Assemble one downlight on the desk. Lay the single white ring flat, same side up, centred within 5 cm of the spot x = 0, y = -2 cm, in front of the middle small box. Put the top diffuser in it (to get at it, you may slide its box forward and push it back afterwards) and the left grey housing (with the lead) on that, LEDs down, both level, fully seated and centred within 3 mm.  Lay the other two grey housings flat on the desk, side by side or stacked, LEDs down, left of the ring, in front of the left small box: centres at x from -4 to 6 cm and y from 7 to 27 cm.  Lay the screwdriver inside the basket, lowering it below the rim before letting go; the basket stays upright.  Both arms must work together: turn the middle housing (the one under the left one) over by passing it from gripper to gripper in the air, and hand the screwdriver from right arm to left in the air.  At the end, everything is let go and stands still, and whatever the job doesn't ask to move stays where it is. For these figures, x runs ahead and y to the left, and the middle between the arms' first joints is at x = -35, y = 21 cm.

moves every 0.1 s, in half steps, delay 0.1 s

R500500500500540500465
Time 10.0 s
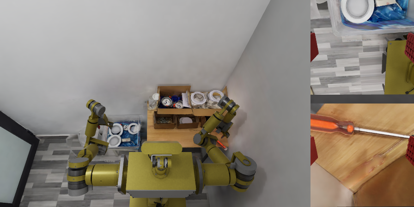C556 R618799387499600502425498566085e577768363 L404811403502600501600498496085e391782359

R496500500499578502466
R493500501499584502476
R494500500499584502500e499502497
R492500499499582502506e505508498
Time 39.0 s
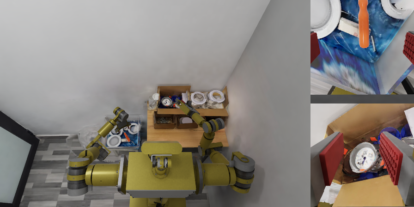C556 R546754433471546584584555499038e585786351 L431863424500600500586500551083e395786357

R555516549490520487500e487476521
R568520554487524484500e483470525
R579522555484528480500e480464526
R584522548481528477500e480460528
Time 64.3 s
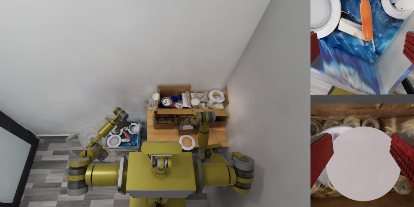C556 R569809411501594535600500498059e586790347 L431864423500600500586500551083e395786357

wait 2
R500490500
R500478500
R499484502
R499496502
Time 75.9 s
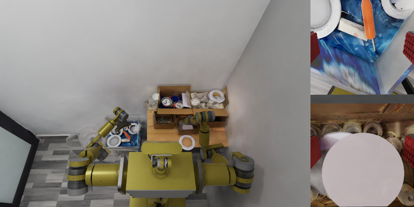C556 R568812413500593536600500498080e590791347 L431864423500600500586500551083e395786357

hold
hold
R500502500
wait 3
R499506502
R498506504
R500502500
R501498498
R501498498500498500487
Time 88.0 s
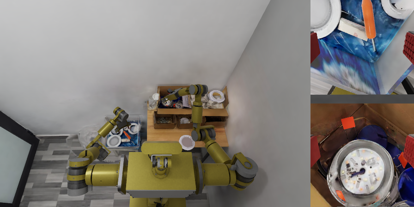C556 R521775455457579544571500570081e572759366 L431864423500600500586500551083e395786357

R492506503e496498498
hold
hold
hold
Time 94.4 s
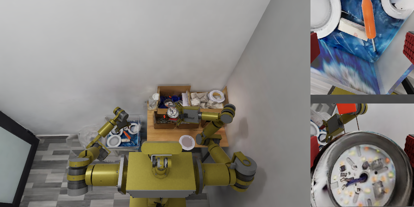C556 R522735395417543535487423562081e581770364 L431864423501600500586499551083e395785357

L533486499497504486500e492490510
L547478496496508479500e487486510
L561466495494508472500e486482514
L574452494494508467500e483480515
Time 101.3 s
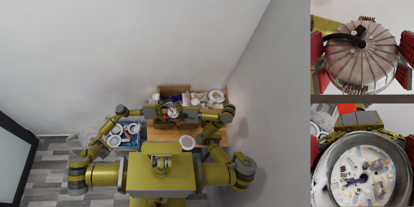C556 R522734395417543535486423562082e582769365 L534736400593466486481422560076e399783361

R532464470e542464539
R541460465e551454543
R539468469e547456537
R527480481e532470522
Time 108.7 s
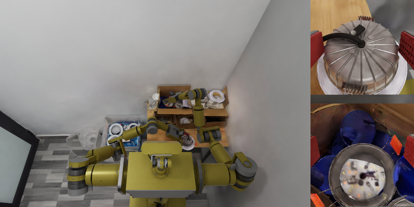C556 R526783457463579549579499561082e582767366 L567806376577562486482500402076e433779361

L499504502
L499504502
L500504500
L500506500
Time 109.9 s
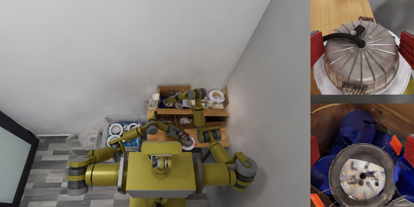C556 R526783457463579549579499561082e582767366 L567808376577562486482500402076e434781359

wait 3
L503500499e501502498
L503500497e504502495
L503500497e505504493
Le502502496
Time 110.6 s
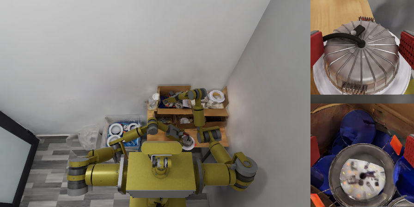C556 R526783457463579549579499561082e582767366 L568808376577562486482500402076e434781359

hold
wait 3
L500500500500500500514
L500500500500500500507
L500500500500500500506
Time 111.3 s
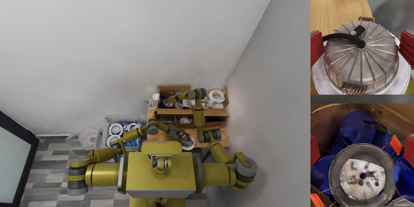C556 R526783457463579549579499561082e582767366 L568808376577562486482500402078e435781358

hold
hold
hold
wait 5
L484480502e487496510
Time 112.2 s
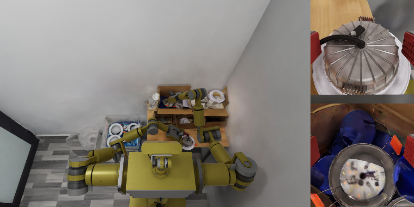C556 R526783457463579549579499561082e582767366 L568808376577562486482500402080e434781359

L455442503e462484528
L451438503e458480532
L475470503e478490517
L495494502
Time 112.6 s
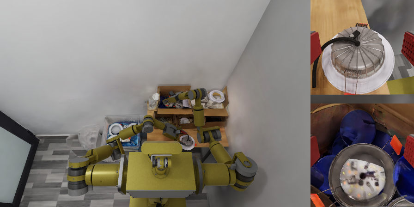C556 R526783457463579549579499561082e582768366 L561799376578562486482500402080e430779362

hold
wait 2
R494516508e499502497
R484548524e495512491
R483556521e494514489
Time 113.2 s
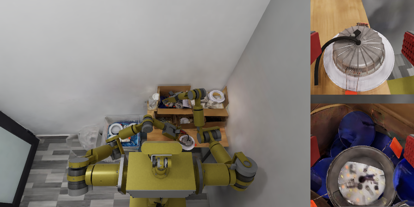C556 R525786459463578550580499561082e582768366 L561799376577562486482500402080e429778363

R492530508e498506495
R498506499
hold
hold
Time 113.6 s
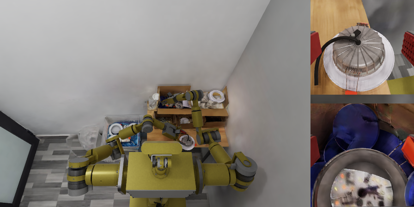C556 R524792461463579549580499561082e581770364 L561799376577562486482500402080e429778363

hold
R508500490e505506498
R523500471e511522489
R525502467e512524486
R513502484e505512493
R503502497
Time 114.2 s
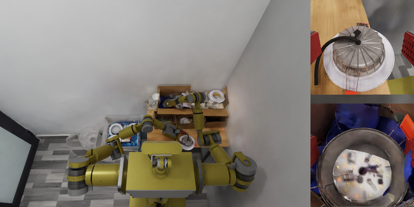C556 R527791456463578550579499561082e583773363 L561799376577562486482500402080e429778363

hold
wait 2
R500500500500500500490
R500500500500500500490
R500500500500500500492
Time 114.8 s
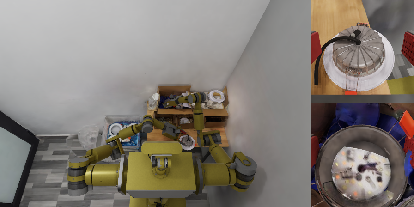C556 R527792455463579550579499561080e583774363 L561799376577562486482500402080e429778363

R500500500500500500493
R500500500500500500493
R500500500500500500493
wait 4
R499460502505500504490e506490511
R498388499512500512490e515474526
R502378496514500512504e515470526
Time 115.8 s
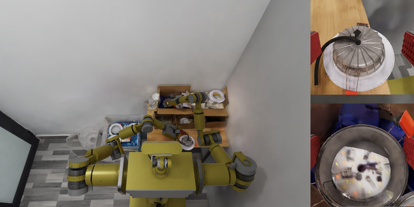C556 R527785455461576551579500561079e584773364 L561799376577562486482500402080e429778363

R503438499508500506500e508486512
R502488501
hold
hold
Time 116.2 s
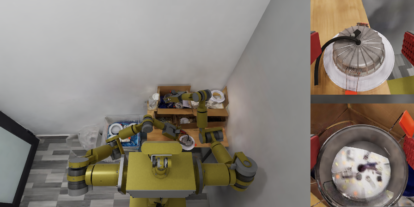C556 R527773455458572555579500561079e585769367 L561799376577562486482500402080e429778363

hold
R496494494503496499500e500500500
R489480480506488500500e498500499
R480462464511476500500e496500498
R474446448515466500500e494498498
R472432432522460500500e494498498
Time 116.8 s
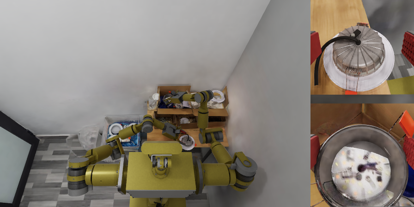C556 R525767449451569553570495571079e585770366 L561799376577562486482500402080e429778363

R474422418529454497500e493500497
R480422407536450496500e491500496
R486422399541448495500e492502494
R495430396544450494500e493500495
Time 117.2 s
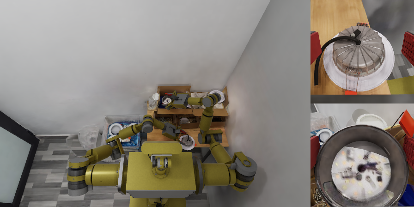C556 R519751430434558547539473588079e584770365 L561799376577562486482500402081e429778363

R504438398548452494500e493502495
R508448402549456492490e493502495
R512460410547462491490e493500497
R514474426542468492504e495500496
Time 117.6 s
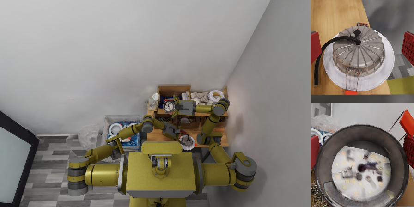C556 R520738408421547539505441580079e582770365 L561799376577562486482500402081e429778363

R513482438536474491500e494500498
R510490454526482494490e496498498
R506494474516490498490e499502497
R503498493504498500504e500500500
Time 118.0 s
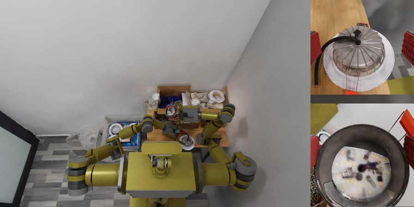C556 R522735396417543536488423563079e581770364 L561799376577562486482500402081e429778363

hold
R500498500500500500490
hold
R500500500500500500504
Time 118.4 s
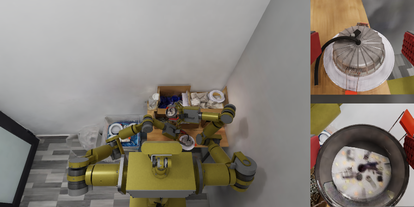C556 R522735395417543536487423562079e581770364 L561799376577562486482500402081e429778363

hold
R500500500500500500490
L499500497496498500500e498500499
R500500500500500500504 L495500496486494498500e491502501
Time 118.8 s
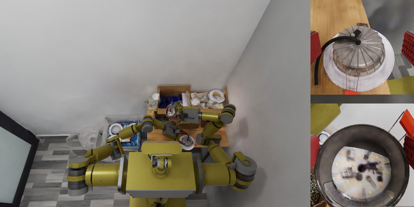C556 R522735395417543536487423562079e581770364 L561799376577562486482500402081e429779363

L490500494470490498500e481504503
R500500500500500500490 L484498491457484499500e474504504
L479490493447480497500e466506503
R500500500500500500504 L476482496437478495500e458506502
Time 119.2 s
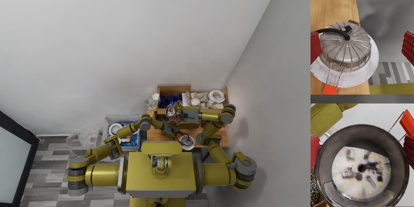C556 R522735395417543536487423562079e581770364 L558798374580556477492473404081e424779363

L472470504428474496500e454506502
R500500500500500500490 L469456513424472496500e451504503
L467444527421472493500e447502502
R500500500500500500504 L464434539419472492500e446502499
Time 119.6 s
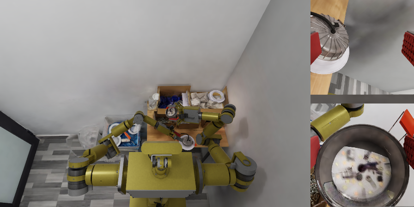C556 R522735395417543536487423562079e581770364 L552790375587536467506425434081e414781364

L459426552419472492500e446500499
R500500500500500500490 L455422561422476489500e449498498
L453422565427480487500e453498498
R500500500500500500504 L452426569436482488500e458498498
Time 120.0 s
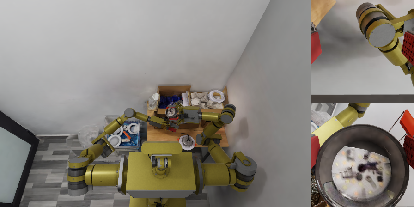C556 R522735395417543536487423562079e581770364 L544773386595510470508401492081e404781364

L453434565444484490500e462496497
R500500500500500500490 L458444558454488490500e469496496
L468460545467492491500e479498498
R500500500500500500504 L482478527481496494500e487498499
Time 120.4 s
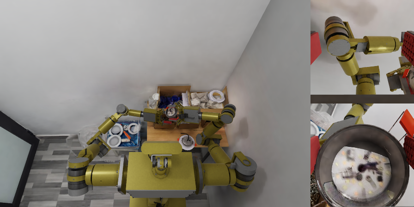C556 R522735395417543536487423562079e581770364 L535760399598492480499405532081e396780363

L492492508494498500500e494500500
R500500500500500500490
hold
R500500500500500500504
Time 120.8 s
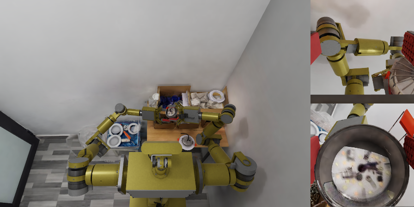C556 R522735395417543536487423562079e581770364 L533757402598489482497407538081e395780363

hold
R500500500500500500490 L497492501495502496500e502500501
L488472502482504490500e499498502
R500500500500500500504 L478450506471506486500e492494503
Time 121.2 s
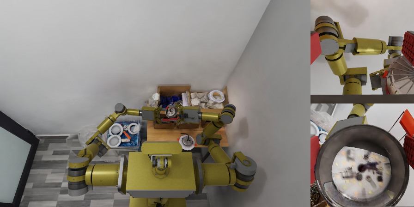C556 R522735395417543536487423562079e581770364 L532756402597487482495409541081e395779363

L471438512466506482500e491490505
R500500500500500500490 L471440518471506481500e491492505
L479460515481504488500e496494505
R500500500500500500504 L492484508493500497500e497498501
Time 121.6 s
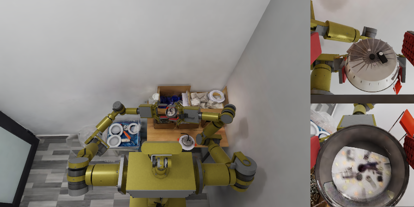C556 R522735395417543536487423562079e581770364 L527744404594471482487421560081e393778364

hold
R500500500500500500490
hold
R500500500500500500504
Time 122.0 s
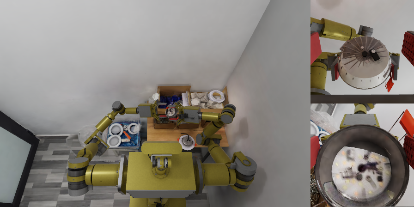C556 R522735395417543536487423562079e581770364 L526743405594470483486423562081e393778364

L516488487e512506496
R500500500500500500490 L544462466e531516493
L546450463e535516493
R500500500500500500504 L522474483e519506497
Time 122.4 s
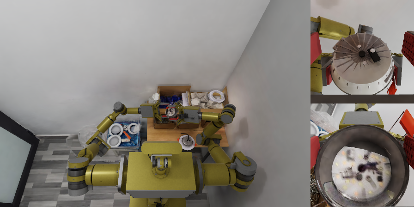C556 R522735395417543536487423562079e581770364 L531738401594470483487423562081e396779363

L504494495
R500500500500500500490
hold
R500500500500500500504
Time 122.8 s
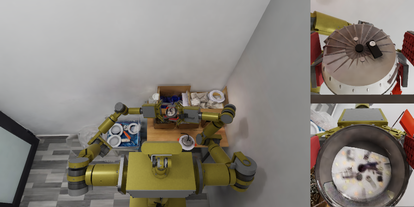C556 R522735395417543536487423562079e581770364 L533735399594470483487422562081e398780363

L500500500500500500495
R500500500500500500490 L500498500500500500495
L500500500500500500495
R500500500500500500504 L500500500500500500489
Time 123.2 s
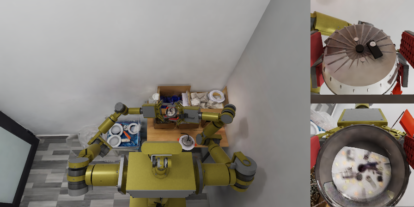C556 R522735395417542536487423562079e581770364 L533735400594470483486422561077e398780363

L500500500500500500489
R500500500500500500490 L500500500498500499489
L500500500498500499495
R500500500500500500504 L500500500500500500495
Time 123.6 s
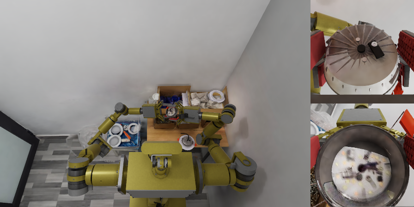C556 R522735395417543536487423562079e581770364 L533736400594470483486422562073e398780363

L500500500500500500495
R500500500500500500490 L500500500500500500505
hold
R500500500500500500504
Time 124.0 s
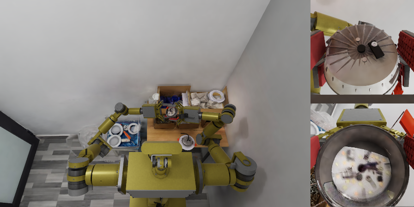C556 R522735395417543536487423562079e581770364 L533736400594470483486422562073e398781363

R500500500500500500514
hold
hold
hold
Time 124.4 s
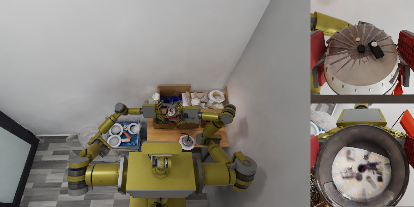C556 R522735395417543536487423562081e581770364 L533736400594470483486422562073e398780363

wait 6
L488518514e491492505
L458548543e472478514
L448550552e470474516
L474524530e486486507
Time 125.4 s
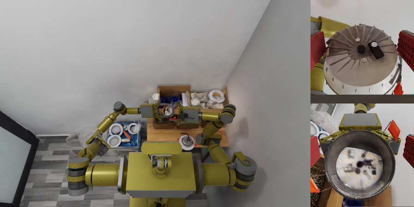C556 R522735395417543536487423562081e581770364 L528742405594469483486423562073e395779364

L495504507
hold
hold
hold
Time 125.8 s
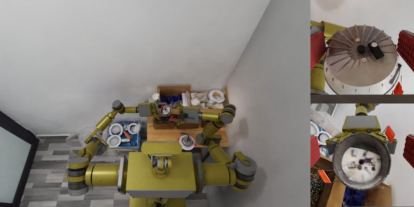C556 R522735395417543536487423562081e581770364 L526744407594470483486423562073e393777365

hold
L504506495504500502500e500500500
L510524480513500505500e502504496
L517548464526500511500e503510493
L523570449538502514500e506514490
L525586441547504517500e507516488
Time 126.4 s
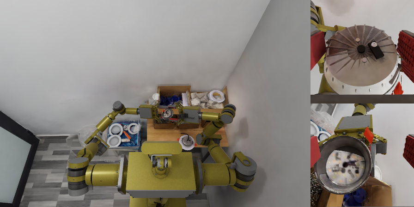C556 R522735395417543536487423562081e581770364 L528751402595478479491414550073e394778364

L525596441555504519500e508520486
L521598444560504516500e508522482
L516600450562504517500e506522481
L511596459563506515500e506522481
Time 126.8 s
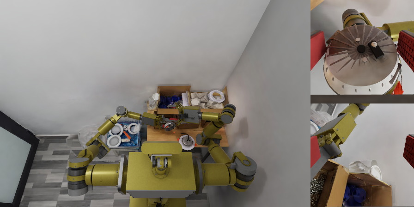C556 R522735395417543536487423562081e581770364 L533772390596503472505400508073e395782361

L506586470561506515500e508522480
L503572482556506512500e508520482
L501560492550506510500e507516483
L499544497541504506500e504514484
